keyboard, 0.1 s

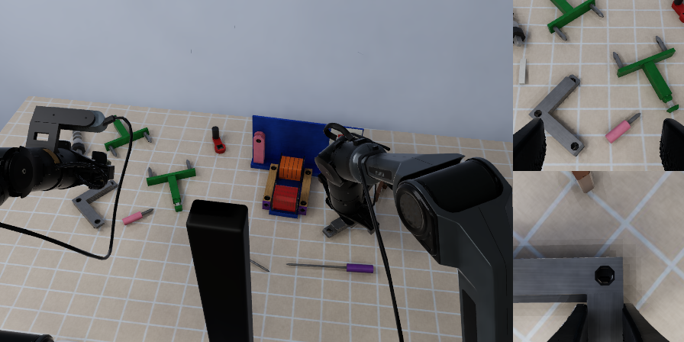R 179 744 559, 22 95 21, 56 5 -82, 20. L -273 563 525, 9 70 71, 99 0 -13, 63. Camera 766, 0 74 67, 100 0 0

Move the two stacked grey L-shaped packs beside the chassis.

R> a1 w1 x12
